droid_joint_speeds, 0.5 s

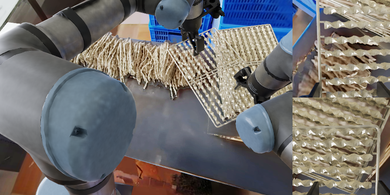R joints -55 -77 -127 -62 89 89, 396 -197 164, 8 3 -100, -81 -58 -8, 88. L joints -103 -113 -86 -70 85 41, 594 7 167, 0 -10 -100, -81 -58 5, 88. Camera 73 0 757, 41 20 -89, 22 -97 -11

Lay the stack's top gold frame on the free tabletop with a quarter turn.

[0.06, 0.00, 0.00, 0.00, 0.01, -0.04, 0.01, 0.06, 0.10, -0.14, 0.04, 0.00, -0.04, 0.00]
